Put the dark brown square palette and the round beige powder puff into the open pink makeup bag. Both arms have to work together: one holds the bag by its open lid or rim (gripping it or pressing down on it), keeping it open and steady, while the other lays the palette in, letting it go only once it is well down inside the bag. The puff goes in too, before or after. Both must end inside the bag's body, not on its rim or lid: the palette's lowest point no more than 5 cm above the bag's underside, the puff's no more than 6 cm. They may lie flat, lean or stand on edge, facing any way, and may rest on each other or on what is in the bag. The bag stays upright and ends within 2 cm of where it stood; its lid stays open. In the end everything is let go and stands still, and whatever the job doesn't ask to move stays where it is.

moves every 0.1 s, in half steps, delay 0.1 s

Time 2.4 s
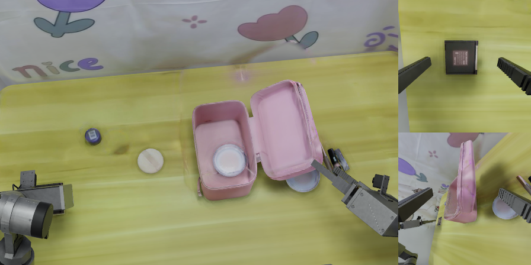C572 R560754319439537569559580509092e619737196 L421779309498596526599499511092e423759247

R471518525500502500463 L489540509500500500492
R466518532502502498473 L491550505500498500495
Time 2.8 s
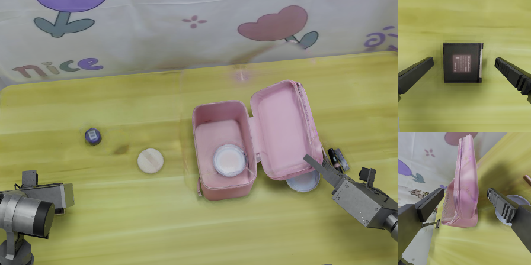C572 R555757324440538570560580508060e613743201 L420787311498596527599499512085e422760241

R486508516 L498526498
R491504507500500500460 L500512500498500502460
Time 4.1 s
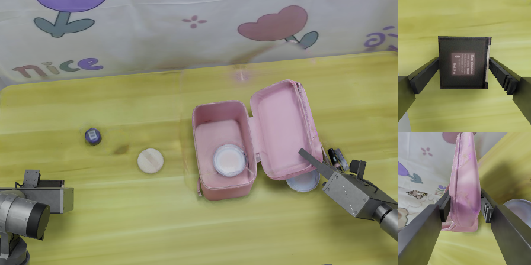C572 R553759327440538570560579508030e611746205 L423780311503596527600499494064e420759247

L623454531506554497490
L633464530506554497490
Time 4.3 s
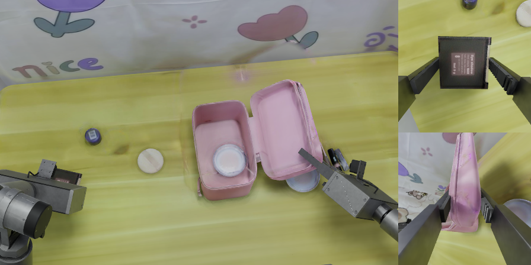C572 R553759327440538570560579508030e611746205 L435773314511595528596497473064e423756255

L633464530507554495490
L635464530505554495490
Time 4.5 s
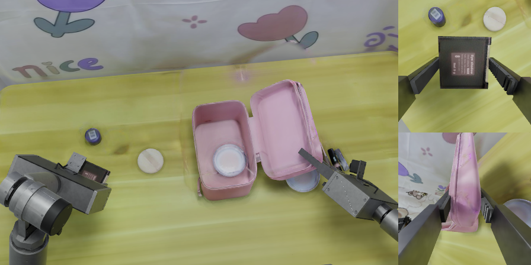C572 R553759327440538570560579508030e611746205 L449769316517595527589497455064e428754260

L633464530504554496490
L633468532507554495490
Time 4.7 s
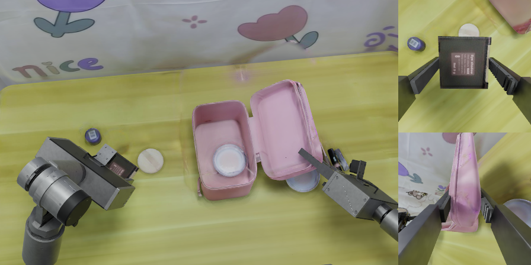C572 R553759327440538570560579508030e611746205 L463766319524594524578496437064e432750265

L635470532507554495490
L637482530507554495490
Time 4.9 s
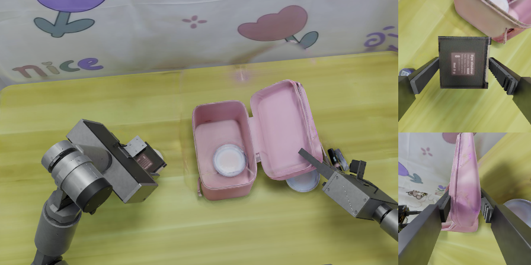C572 R553759327440538570560579508030e611746205 L477763323531593521564497423064e436746270

L637492530505554495490
L632498528504552496490
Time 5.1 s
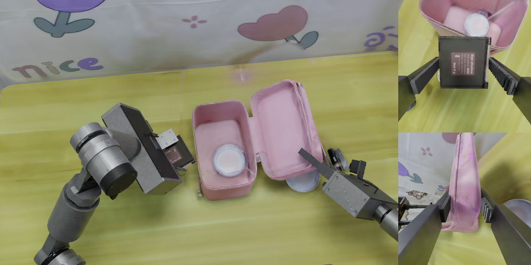C572 R553759327440538570560579508030e611746205 L492762326536592516546497411064e440742274

L628498527506552497490e518440556
L594498521504538496490e506448549
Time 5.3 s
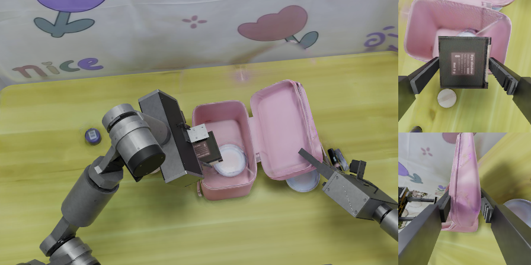C572 R553759327440538570560579508030e611746205 L506762329540591510528499404064e443736279

L563496515502524496490
L531496508502512498490
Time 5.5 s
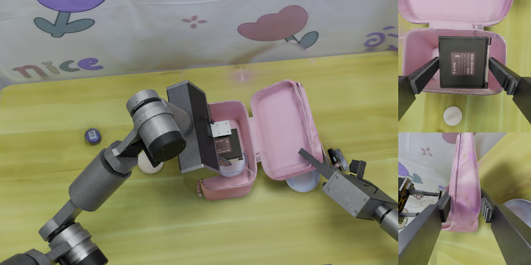C572 R553759327440538570560579508030e611746205 L515762331542591506516500401064e444732284

L508498503
hold
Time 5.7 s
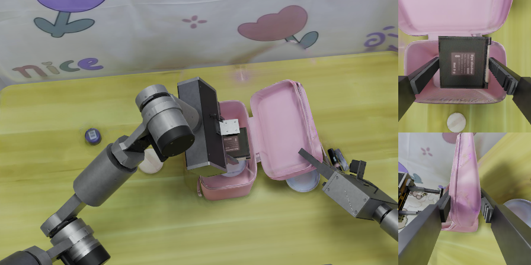C572 R553759327440538570560579508030e611746205 L518762331543590505512500401064e445730285

hold
L498520504
L497538508
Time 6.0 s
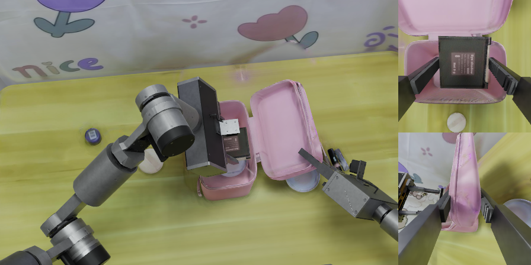C572 R553759327440538570560579508030e611746205 L518762331543590506512500401064e444730285

L495564507
L495582507
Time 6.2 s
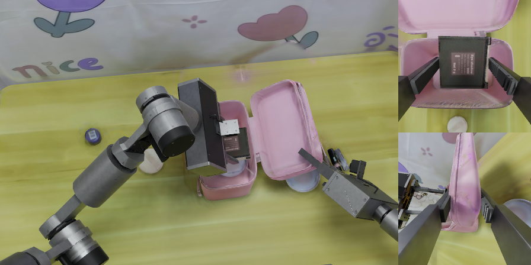C572 R553759327440538570560579508030e611746205 L518766332543590506512501401064e443732284

L496576504e473522493
L498560500e476516495
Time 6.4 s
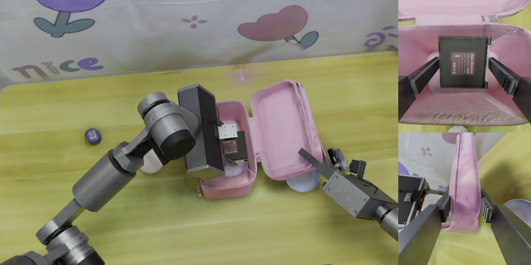C572 R553759327440538570560579508030e611746205 L517775333543590506512501401064e441734282

L498542500
L498530498
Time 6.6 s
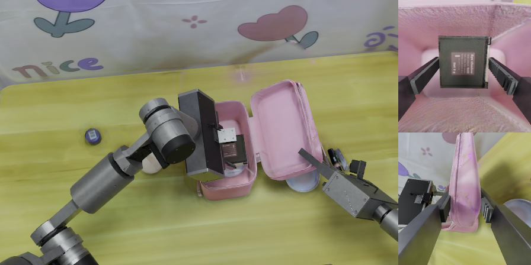C572 R553759327440538570560579508030e611746205 L517780333543590506512500401064e439736282

L500516500500500500514
L500508500500500500512
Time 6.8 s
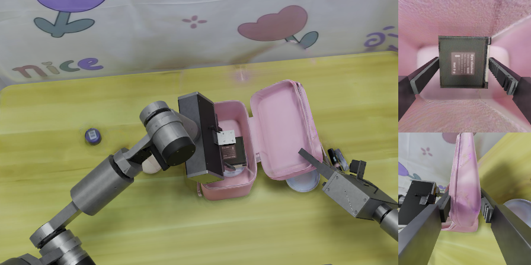C572 R553759327440538570560579508030e611746205 L517783333543590506512500401065e438737281

L500502500500500500509
hold
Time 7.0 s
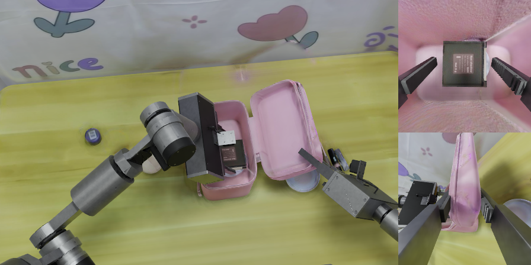C572 R553759327440538570560579508030e611746205 L517783333543590506512500401076e438737281

hold
hold
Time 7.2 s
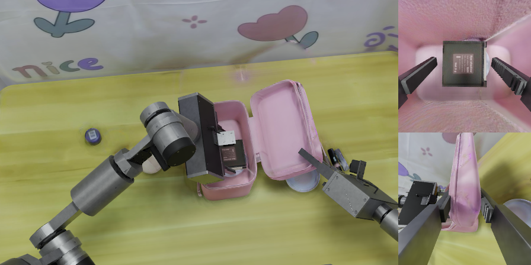C572 R553759327440538570560579508030e611746205 L517783333543590506512500401076e438737281

L500474500
L500446500
L498406500
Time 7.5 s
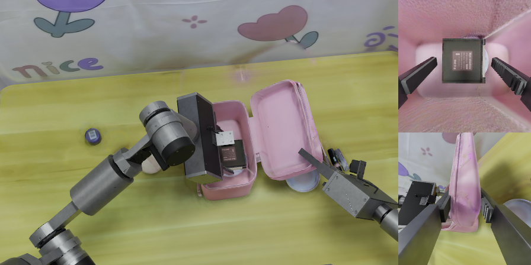C572 R553759327440538570560579508030e611746205 L516781333542591505512500401076e439736282

L494378499
L440414499
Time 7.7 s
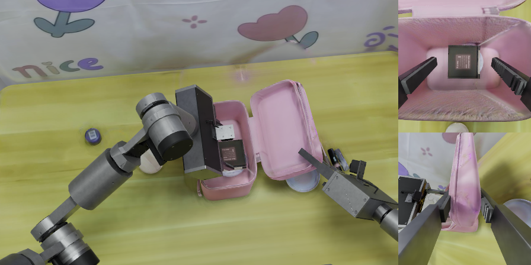C572 R553759327440538570560579508030e611746205 L516770333542591505512500401076e439733284

L388460495
L362504492
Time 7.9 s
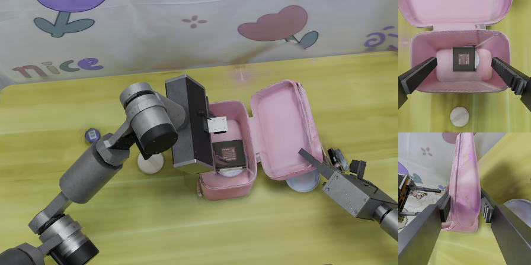C572 R553759327440538570560579508030e611746205 L505761332543590506512501401076e435733286

L364520492
L386560493
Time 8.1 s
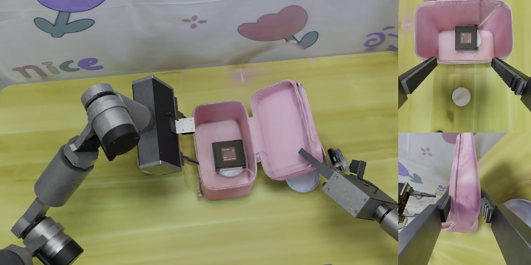C572 R553759327440538570560579508030e611746205 L494762332543590506512501401076e428736285

L410592493
L438582493
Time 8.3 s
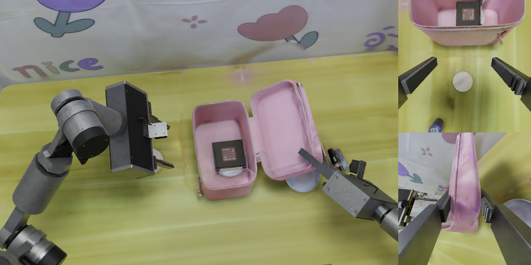C572 R553759327440538570560579508030e611746205 L483769331543590506512501401076e420741281

L460556495
L482528498
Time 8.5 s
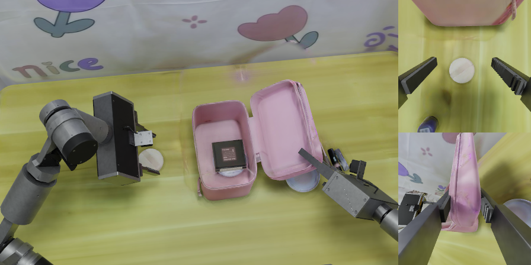C572 R553759327440538570560579508030e611746205 L477778331543590506512501401076e414746276

L494508499
hold
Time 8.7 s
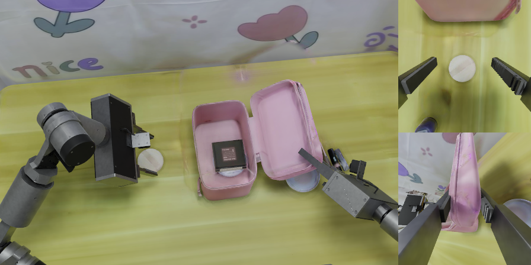C572 R553759327440538570560579508030e611746205 L476779330543590506512501401076e414746276

hold
L496520504
L489542507
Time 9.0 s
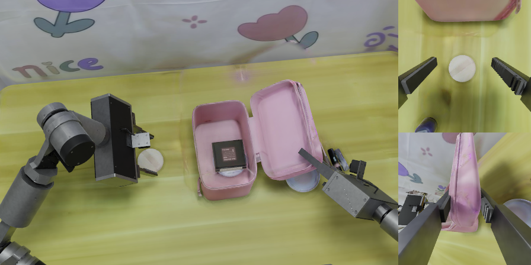C572 R553759327440538570560579508030e611746205 L476780331543590506512501401076e413746275

L492552503
L496552502
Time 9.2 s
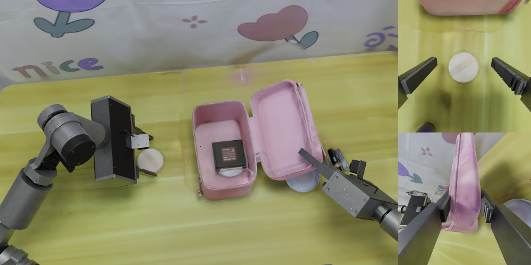C572 R553759327440538570560579508030e611746205 L475784331543590506512501401076e412747274

L498538500
L498524498
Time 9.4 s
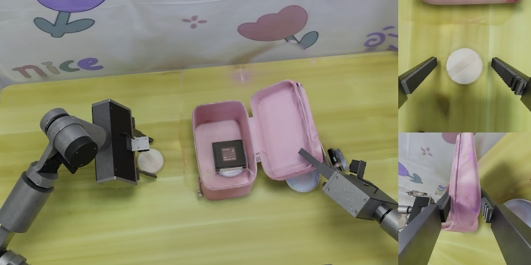C572 R553759327440538570560579508030e611746205 L475789331543590506512501401076e411749272

L500512500500500500492
L500506500500500500492
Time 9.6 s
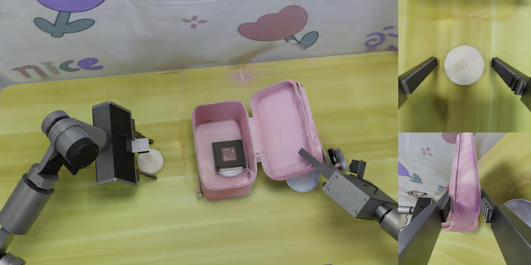C572 R553759327440538570560579508030e611746205 L475791331543590506512501401074e411749271

L500502500500500500484
L500502500500500500484
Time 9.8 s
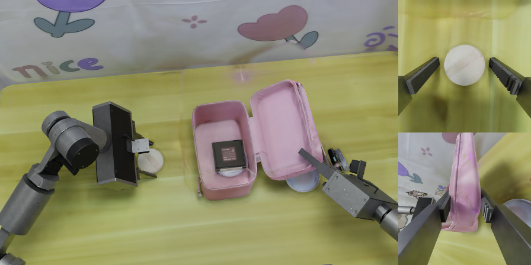C572 R553759327440538570560579508030e611746205 L475792332543590506512501401066e411749271

L500500500500500500484
L500500500500500500484
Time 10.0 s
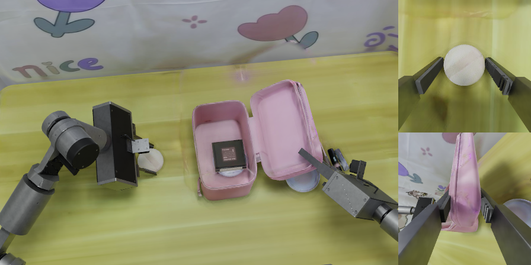C572 R553759327440538570560579508030e611746205 L475792332543590506512501401057e411749271

L500500500500500500484
L500500500500500500484
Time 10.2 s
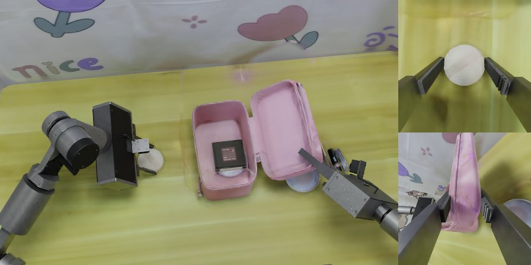C572 R553759327440538570560579508030e611746205 L475792332543590506512501401054e411749271

L500500500500500500492
L500500500500500500492
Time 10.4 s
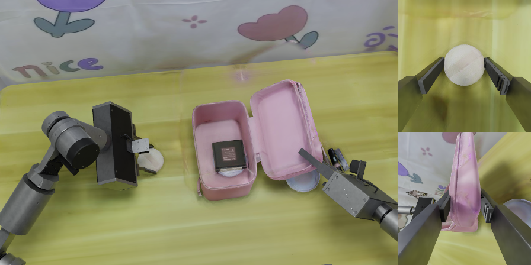C572 R553759327440538570560579508030e611746205 L475792332543590506512501401054e411749271

L502476500500500500492
L504454500
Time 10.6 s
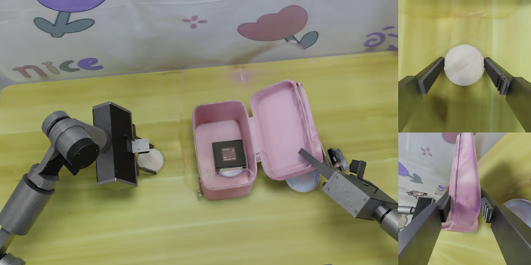C572 R553759327440538570560579508030e611746205 L474791331543590506512500401054e411749271

L522422501
L542396501
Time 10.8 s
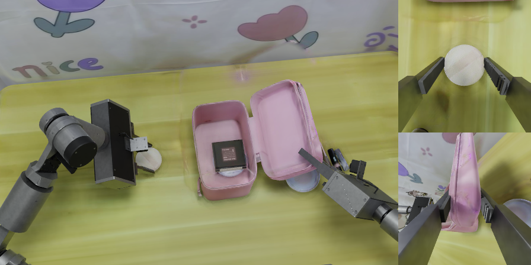C572 R553759327440538570560579508030e611746205 L475786331542591505513500401054e412748274

L558386505
L564388505
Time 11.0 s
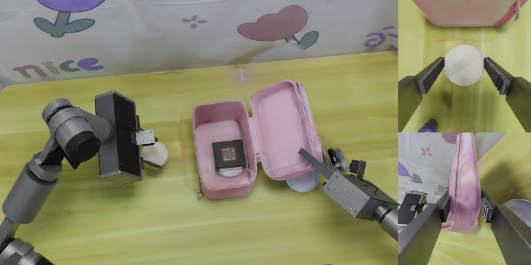C572 R553759327440538570560579508030e611746205 L480775331542590505513500401054e417744279

L590422505
L614458505
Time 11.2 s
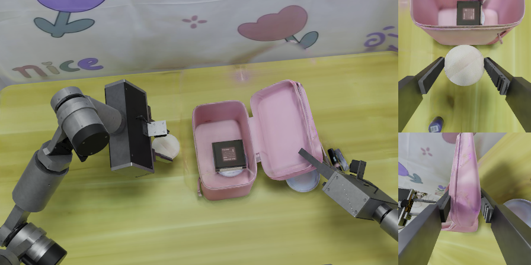C572 R553759327440538570560579508030e611746205 L490762332542590506513500401054e426737285

L620486504
L618498506
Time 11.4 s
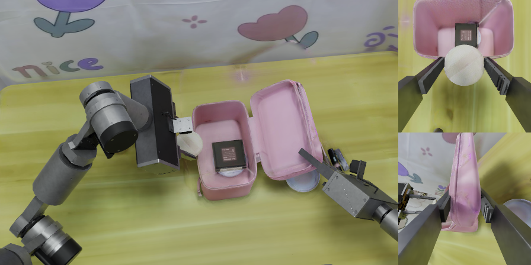C572 R553759327440538570560579508030e611746205 L503761332543590505512500401054e434733286

L588502504
L560500501
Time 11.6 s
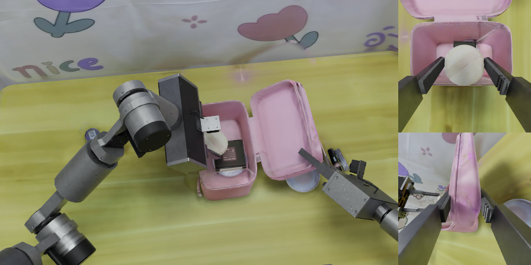C572 R553759327440538570560579508030e611746205 L511762332543590505512500401054e438731287

L528500501
L508498501
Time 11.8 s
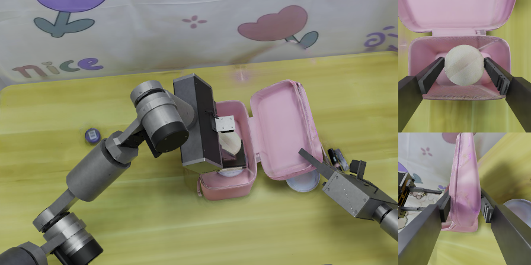C572 R553759327440538570560579508030e611746205 L516762333543590505512500401054e442729287

hold
hold
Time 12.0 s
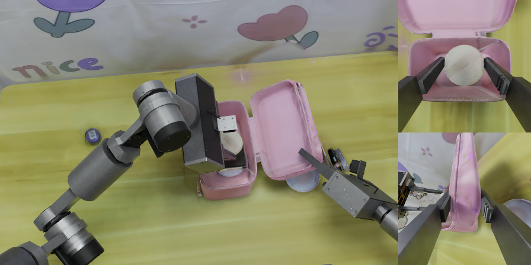C572 R553759327440538570560579508030e611746205 L517762333543590505512500401054e442729287

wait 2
L500518500
L500538500
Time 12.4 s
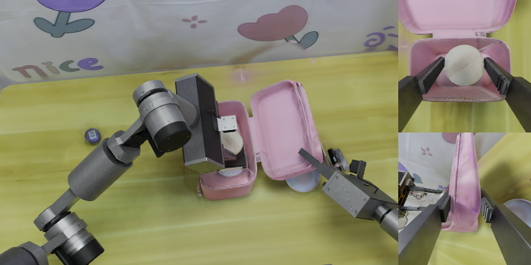C572 R553759327440538570560579508030e611746205 L517762333543590506512500401054e442729287

L498562498
L498578498
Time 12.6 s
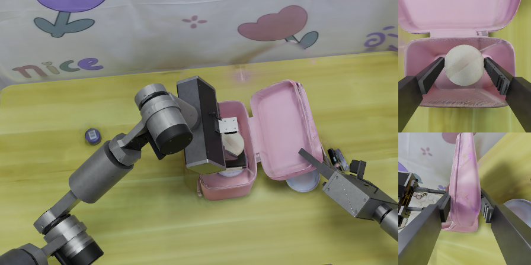C572 R553759327440538570560579508030e611746205 L517766333543590506512501401054e441731286

L498570500
L498556500e485516492
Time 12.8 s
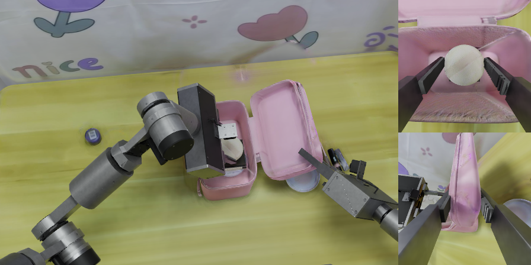C572 R553759327440538570560579508030e611746205 L517774333543590506512500401054e440734284

L500538498
L498528498
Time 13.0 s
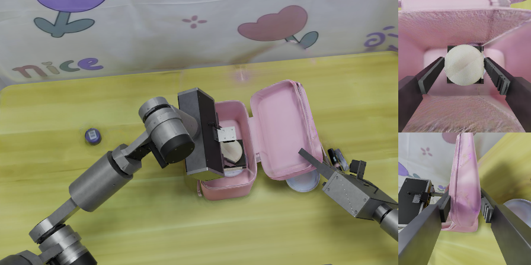C572 R553759327440538570560579508030e611746205 L517779333543590506512501401054e438735283

L500516500500500500514
L500508500500500500512
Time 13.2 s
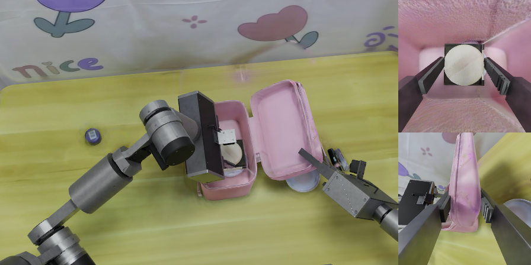C572 R553759327440538570560579508030e611746205 L517781333543590506512500401056e438736282

L500502500500500500506
hold
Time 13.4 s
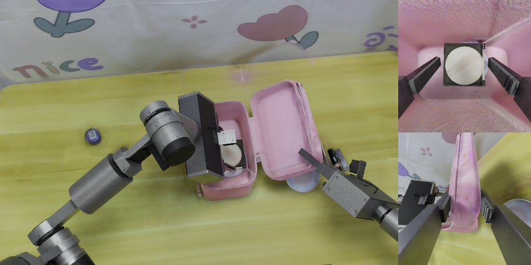C572 R553759327440538570560579508030e611746205 L517782333543590506512500401066e438736282

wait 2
R500500500500500500536 L500482500
R500500500500500500536 L500462500
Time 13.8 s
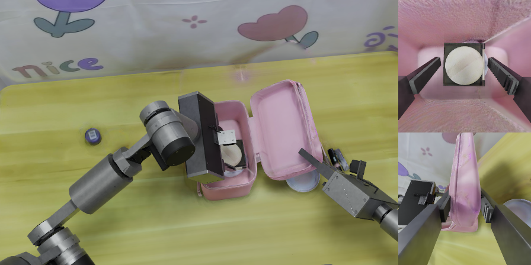C572 R553759327440538570560579508033e611746205 L517782333543590506512500401065e438736282

R500500500500500500531 L498432500
R500500500500500500518 L498408500
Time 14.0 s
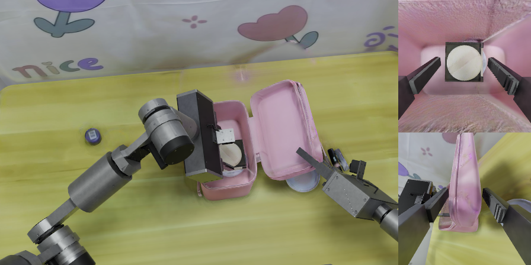C572 R553759327440538570560579508054e611746205 L516777333542591505512500401065e438735283

R509494489500500500505 L484406500
R519488478 L470412498
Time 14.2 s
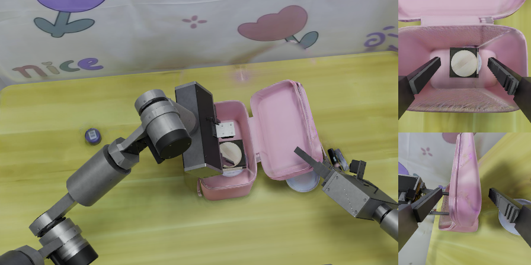C572 R553759327440538570560580508066e611746204 L516767332542590505512500401065e439731286

R532482466 L472438499
R540476454 L480460498
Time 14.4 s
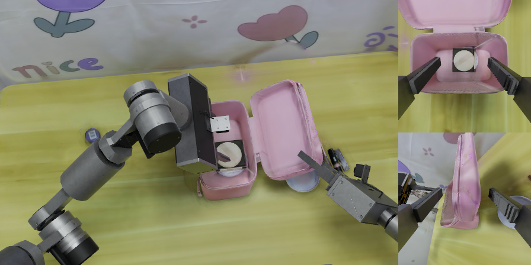C572 R556757323439538570560580508066e614742200 L512757332543590506512501401065e439729288

R531480461 L488482499
R521488474 L496494500e487492511
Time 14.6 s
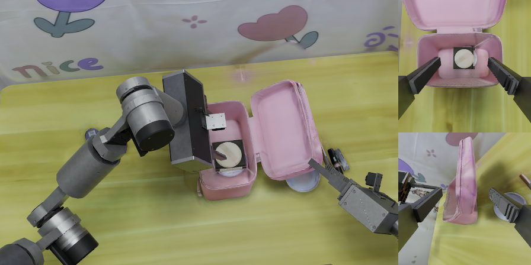C572 R559755319439538570560580508066e617738196 L511756332543590506512501401065e439728289

R512494487 Le489494509
R502500496
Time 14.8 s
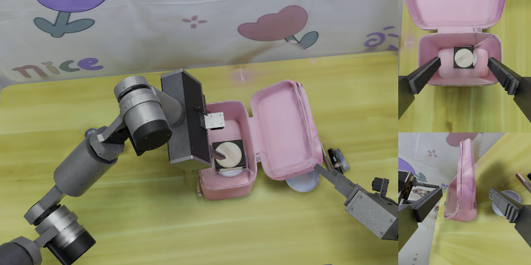C572 R560754317439538570560580508066e618735194 L511755332543590505512500401065e438727290

hold
hold
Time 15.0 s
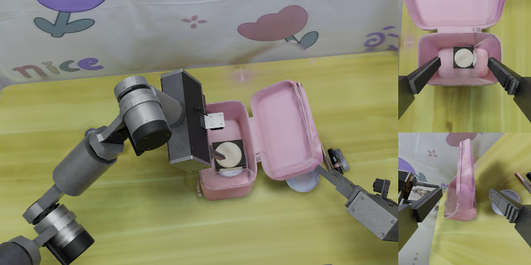C572 R561754317439538570560580508066e619734194 L511755332543590505512500401065e437727290

hold
hold
